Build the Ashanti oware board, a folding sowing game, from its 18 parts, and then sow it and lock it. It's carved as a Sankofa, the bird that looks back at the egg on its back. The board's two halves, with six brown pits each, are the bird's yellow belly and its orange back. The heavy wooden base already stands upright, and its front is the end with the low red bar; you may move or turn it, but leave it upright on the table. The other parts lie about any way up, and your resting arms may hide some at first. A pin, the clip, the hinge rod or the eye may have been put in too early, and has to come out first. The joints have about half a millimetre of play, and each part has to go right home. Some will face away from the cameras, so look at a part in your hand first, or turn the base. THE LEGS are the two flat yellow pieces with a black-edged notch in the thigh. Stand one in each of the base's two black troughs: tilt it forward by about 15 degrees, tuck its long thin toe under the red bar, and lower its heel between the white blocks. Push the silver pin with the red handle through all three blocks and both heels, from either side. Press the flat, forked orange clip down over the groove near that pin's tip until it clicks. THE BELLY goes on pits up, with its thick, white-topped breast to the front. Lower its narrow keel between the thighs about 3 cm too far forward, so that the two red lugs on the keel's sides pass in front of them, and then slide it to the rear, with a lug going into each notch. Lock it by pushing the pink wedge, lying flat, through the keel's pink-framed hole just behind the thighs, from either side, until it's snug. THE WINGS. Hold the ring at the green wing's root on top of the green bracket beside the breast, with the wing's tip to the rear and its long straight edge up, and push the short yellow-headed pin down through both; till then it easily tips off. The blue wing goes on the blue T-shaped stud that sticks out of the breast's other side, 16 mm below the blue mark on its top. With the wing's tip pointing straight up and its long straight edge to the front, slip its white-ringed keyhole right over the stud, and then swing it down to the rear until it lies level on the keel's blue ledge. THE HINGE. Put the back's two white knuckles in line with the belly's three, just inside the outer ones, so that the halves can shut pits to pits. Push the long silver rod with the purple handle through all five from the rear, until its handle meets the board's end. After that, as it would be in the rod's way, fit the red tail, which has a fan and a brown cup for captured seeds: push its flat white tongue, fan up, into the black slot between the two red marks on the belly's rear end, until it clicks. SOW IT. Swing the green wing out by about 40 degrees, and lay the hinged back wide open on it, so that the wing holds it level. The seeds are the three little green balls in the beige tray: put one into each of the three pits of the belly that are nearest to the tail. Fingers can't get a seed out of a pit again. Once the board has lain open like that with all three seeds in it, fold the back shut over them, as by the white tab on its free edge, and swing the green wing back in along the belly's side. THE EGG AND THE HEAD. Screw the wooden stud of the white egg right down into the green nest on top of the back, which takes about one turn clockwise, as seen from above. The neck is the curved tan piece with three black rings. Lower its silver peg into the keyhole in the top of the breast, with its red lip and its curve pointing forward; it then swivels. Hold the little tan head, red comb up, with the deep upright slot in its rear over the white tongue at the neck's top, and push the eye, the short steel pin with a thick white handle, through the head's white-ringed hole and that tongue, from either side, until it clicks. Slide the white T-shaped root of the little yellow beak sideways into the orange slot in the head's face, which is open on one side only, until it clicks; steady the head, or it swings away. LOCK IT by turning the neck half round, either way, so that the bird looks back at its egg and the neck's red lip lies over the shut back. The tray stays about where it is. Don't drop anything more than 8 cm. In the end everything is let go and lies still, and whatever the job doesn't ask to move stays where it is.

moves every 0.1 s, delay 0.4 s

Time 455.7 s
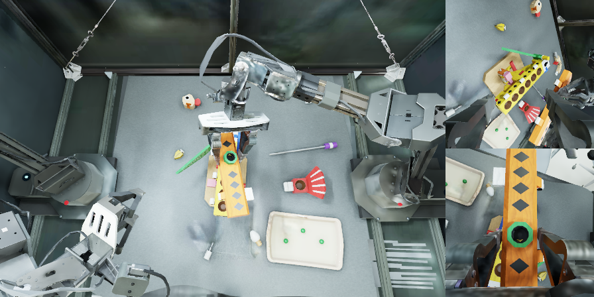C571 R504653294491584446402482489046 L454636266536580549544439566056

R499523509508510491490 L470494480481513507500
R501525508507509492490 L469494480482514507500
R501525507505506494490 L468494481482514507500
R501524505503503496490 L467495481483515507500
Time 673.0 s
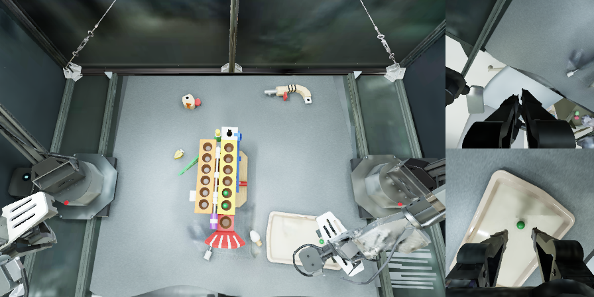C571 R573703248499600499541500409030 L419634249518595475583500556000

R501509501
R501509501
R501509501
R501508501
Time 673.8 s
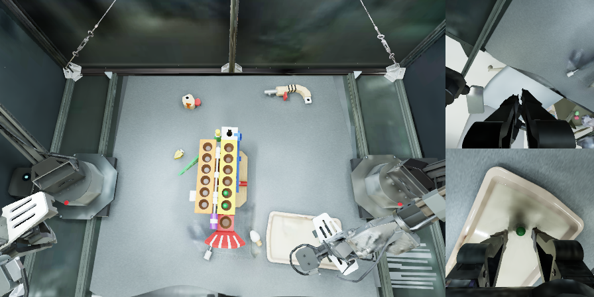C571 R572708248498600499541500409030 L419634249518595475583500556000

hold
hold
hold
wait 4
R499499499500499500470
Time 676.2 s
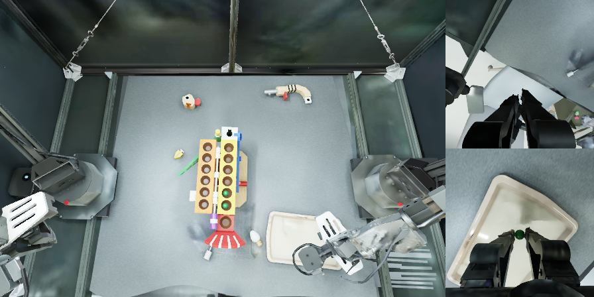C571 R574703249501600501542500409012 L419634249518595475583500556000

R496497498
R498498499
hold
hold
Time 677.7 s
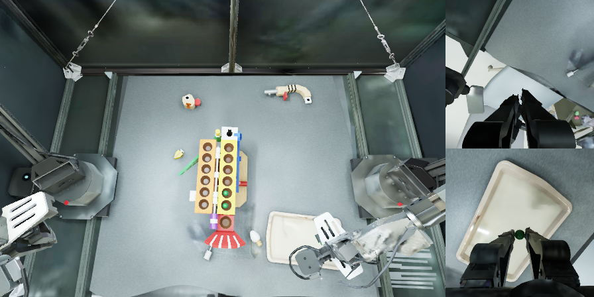C571 R566693247497600499539500408012 L419634249518595475583500556000

R459478513499507503490
R464482512499506503490
R464483514499506503490
R464484517499506503490
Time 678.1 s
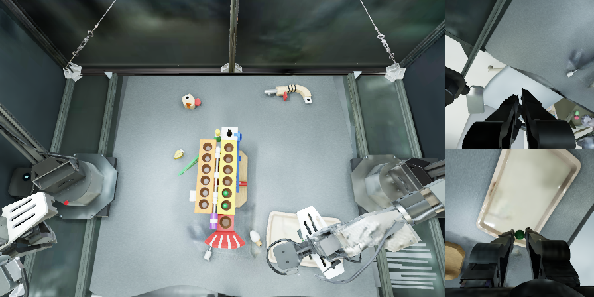C571 R549682250493600496530499405012 L419634249518595475583500556000

R464484519499506503490
R465484521500507503490
R466485522500507503490
R466486523499506504490
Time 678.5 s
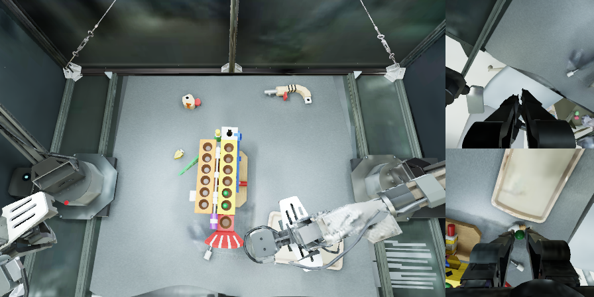C571 R537676254489599496524499403012 L419634249518595475583500556000

R467487526499506504490
R468488528500507504490
R469488528500507503490
R471491530500506503490
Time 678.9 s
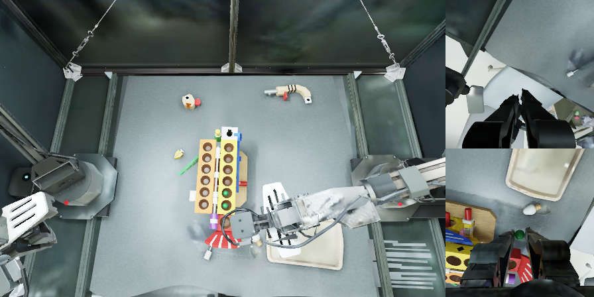C571 R524670263484599496516499401012 L419634249518595475583500556000

R471492532500506504490
R476494527500505503490
R478496528500505504490
R479498527500505503490
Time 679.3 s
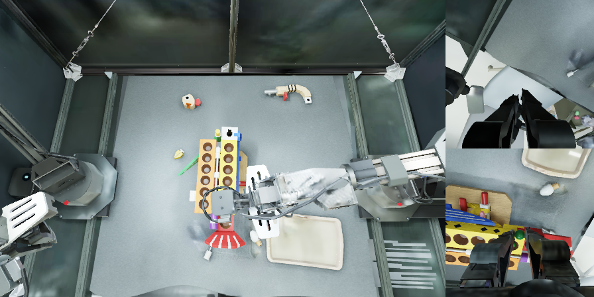C571 R515667271481598497509499400012 L419634249518595475583500556000

R484499520500504503490
R487503518500504503490
R489507516500503503490
R491506512
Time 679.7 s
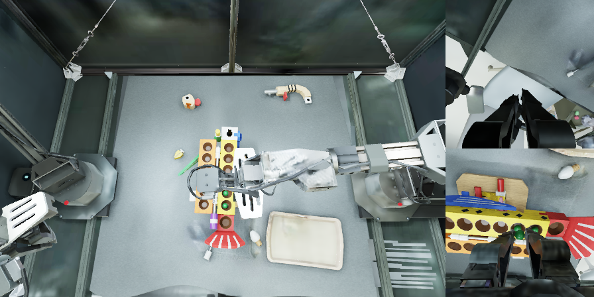C571 R507667281478597499504500400012 L419634249518595475583500556000

R495507508
R497509505
R499508503
R501510502
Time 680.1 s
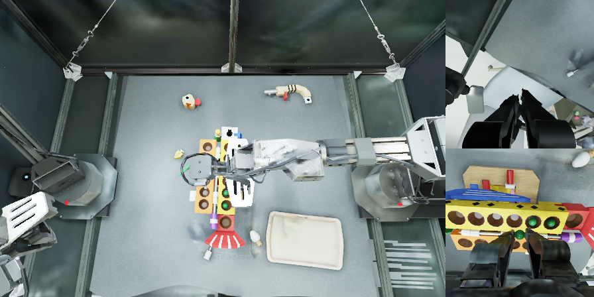C571 R504669286475597500500500400012 L419634249518595475583500556000

R501510502
R501511502
R502508502
R502508502
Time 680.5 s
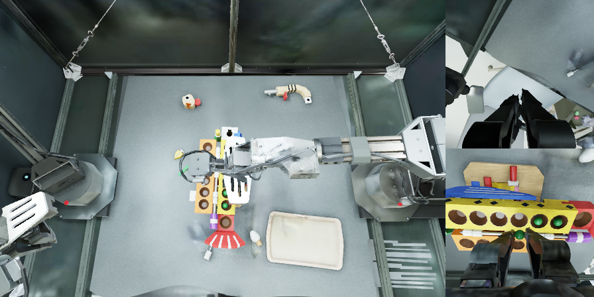C571 R503671287474597500500500400012 L419634249518595475583500556000

R502509501
R502509502
R501506502
R502505502
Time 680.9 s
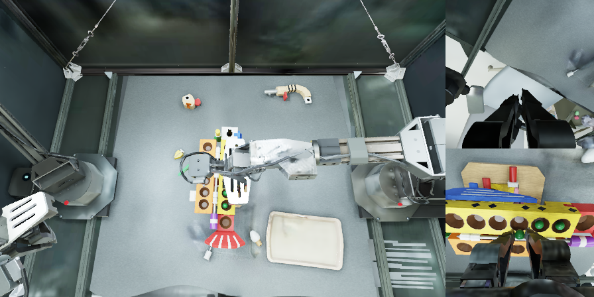C571 R502674287474597500500500400012 L419634249518595475583500556000

R502503501
R502502501
R502502502
R502502502
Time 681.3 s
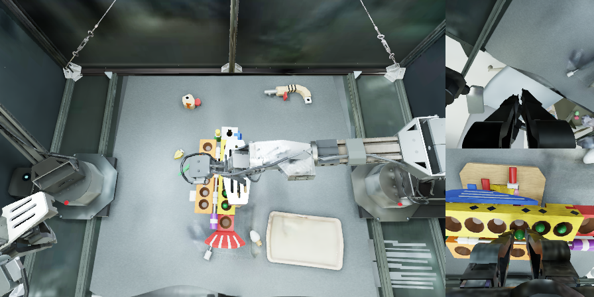C571 R502675287474597500500500400012 L419634249518595475583500556000

hold
hold
hold
hold
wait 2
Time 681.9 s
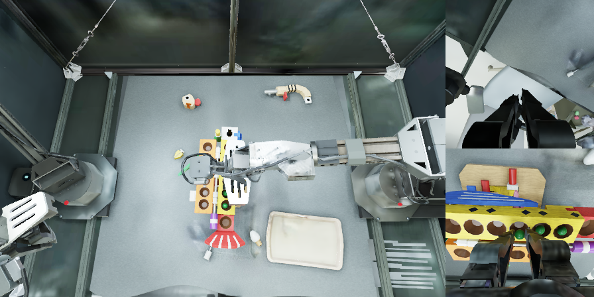C571 R503676287475597500500500400012 L419634249518595475583500556000

hold
R500499500500500500514
R500499500500500500514
R500499500500500500511
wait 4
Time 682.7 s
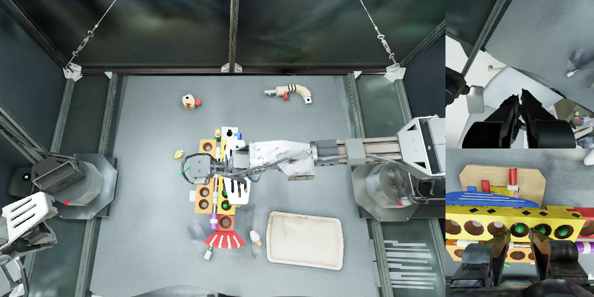C571 R503676287475597500500500400024 L419634249518595475583500556000

R499494500
R499489500
R498482500
R498477500
R498480500
R497485500
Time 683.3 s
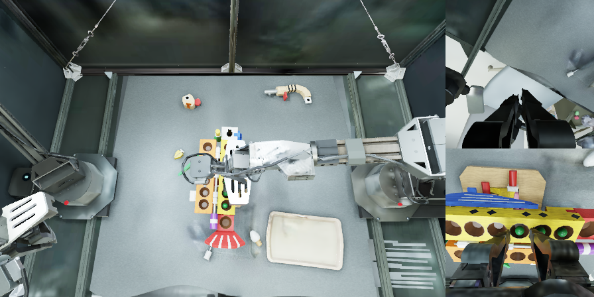C571 R504675287476597500500500400024 L419634249518595475583500556000

R497490499
R497492500
R497493500
R497492500
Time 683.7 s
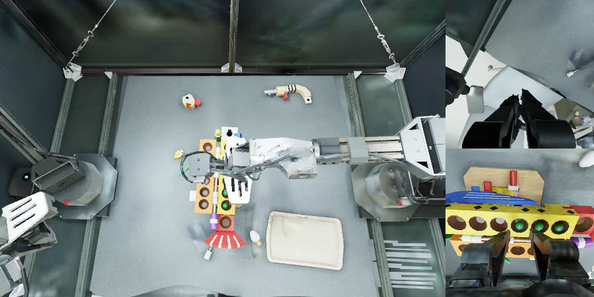C571 R504672287477597500500500400024 L419634249518595475583500556000

R498494500
R499496500
hold
hold
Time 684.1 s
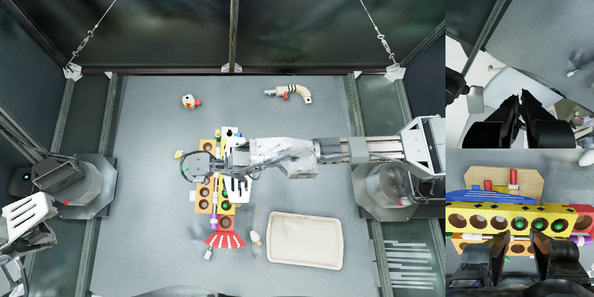C571 R503671287476597500500500400024 L419634249518595475583500556000

hold
hold
hold
R502495500502498500500 L503496501502500499500
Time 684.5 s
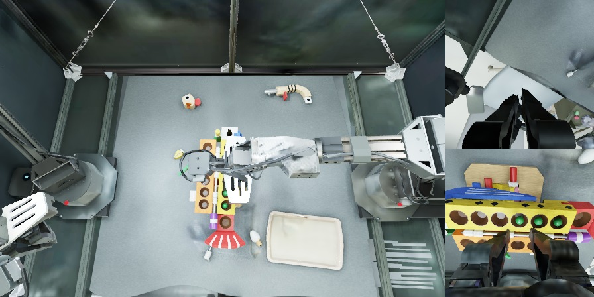C571 R503670287475597500500500400024 L419634249518595475583500556000

R504490501503497500500 L506493503504500498500
R506489501506494499500 L512496504507501497500
R508491499509491499500 L517501504510502496500
R510494498512487498476 L524510505514503494500
R512497496513484498476 L528515507517504493500
R514502498515483496488 L530519509519504493500
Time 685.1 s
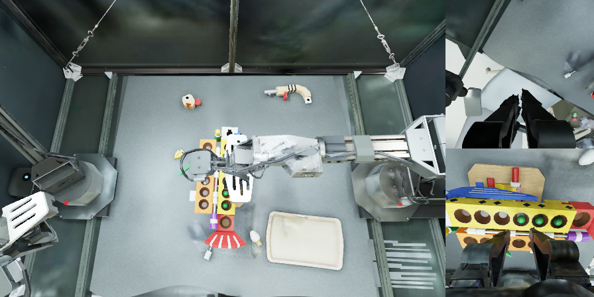C571 R504667289475597502502503400024 L421633250519596479582496556000

R514504500516483496500 L531523511521505493500
R514505501516483495500 L530524511521506494500
R513505500516482495500 L529524512521506494500
R512505500516482495500 L528524514521507494500
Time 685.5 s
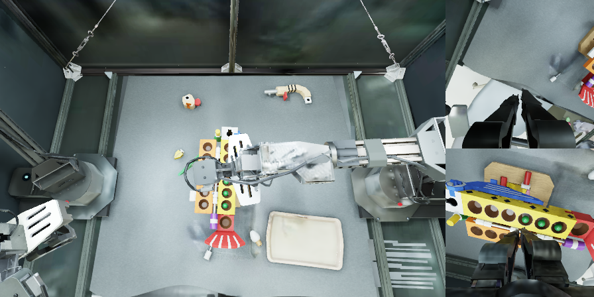C571 R507663289474596512518518403000 L429638253525597497584480550000

R511505500516482496500 L527522514522508495500
R510505501516483496500 L526521514521508495500
R510506501517483495500 L525520514521508496500
R509505501517482495500 L524518514521509496500
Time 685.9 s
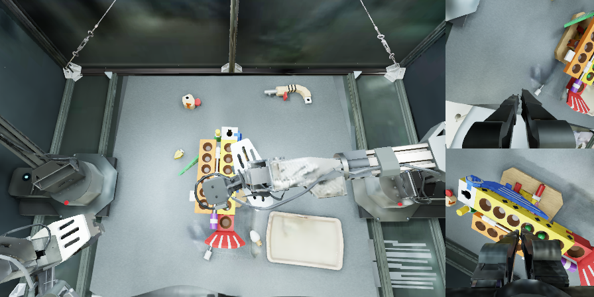C571 R511663290474593526541536416000 L441647257532592522586462533000

R508504500517482495500 L524517515521509496500
R507503500516482495500 L523515515520510497500
R507503499516482495500 L522515514520510497500
R506504499516482495500 L522514513520511498500
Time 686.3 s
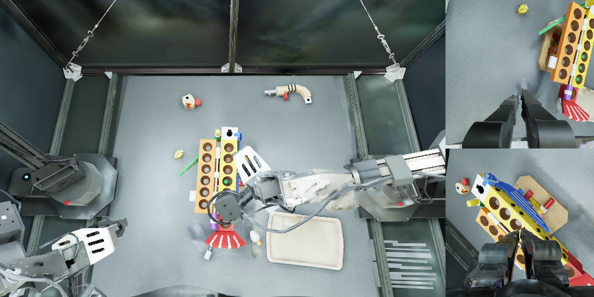C571 R514662291470588538558548434000 L449654261539583541587453512000

R505504498517482495500 L521514513520511499500
R505504498517483495500 L520513512520511499500
R504504497517483494500 L519513512519511499500
R504504496517482494500 L518513512519512500500
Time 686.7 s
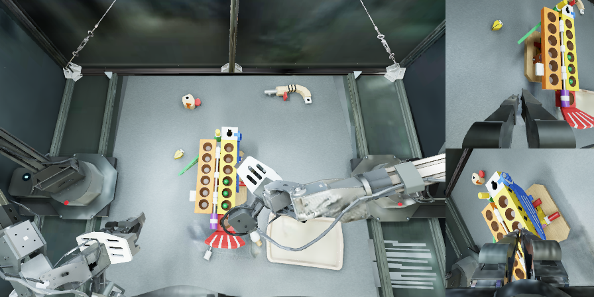C571 R515661291465582546570555454000 L456659264546572552587451491000

R503504496517482494500 L517513511519512501500
R503503495517482495500 L517513510519513502500
R503503494518482495500 L516514510519513502500
R502504494518482494500 L516515509519513503500
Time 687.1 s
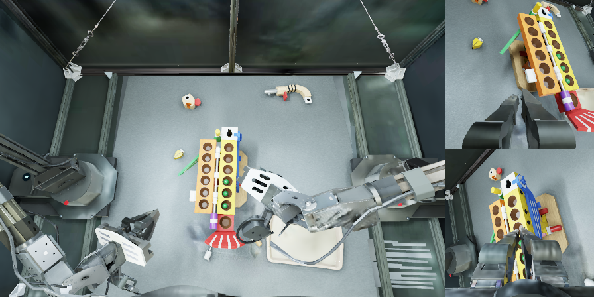C571 R516660291459574553579558480000 L462665267554559560584457467000

R501505493518482494500 L515516508519513503500
R501505492518482494500 L513516509517512503500
R501505491518483494500 L512516508516512504500
R501505489518482494500 L511515508514510504500
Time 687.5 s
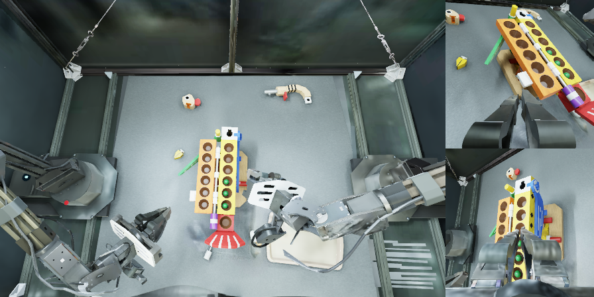C571 R516658290450566557583556508000 L468671269562548562578470445000

R501506489518482494500 L510514508512509504500
R501506488518482494500 L508515509510508504500
R501507488519482494500 L507514510508507504500
R501508486519482494500 L506512511506504503500
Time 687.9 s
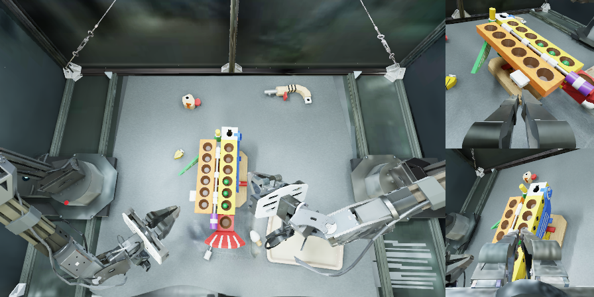C571 R516657287442557558581548535000 L472677270569540561570486430000

R501508486519482494500 L505511511504503502500
R501509485519482495500 L503505508
R500511485519482495500 L501501507
R501513484518483494500 L499499505
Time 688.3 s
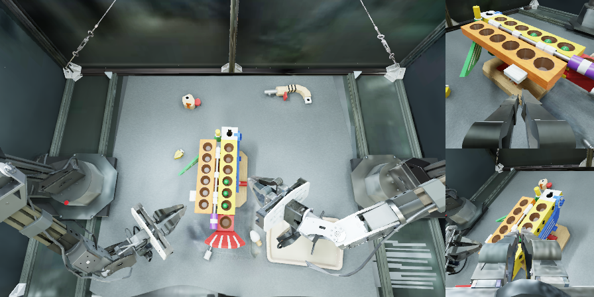C571 R516656284432549555573535558000 L475683272572538558564496423000

R501513484517484494500 L499497505
R501515486516486495500 L499497505
R500516487515487495500 L499497505
R501515491511491496500 L499497503
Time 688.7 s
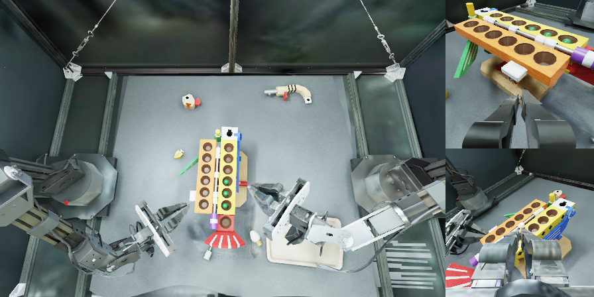C571 R515656279424542549561520577000 L476685273572538558563499422000

R501517493509493495500 L499497503
R500519494509493495500 L500497501
R500520495508493495500 L501498501
R500520496507495495500
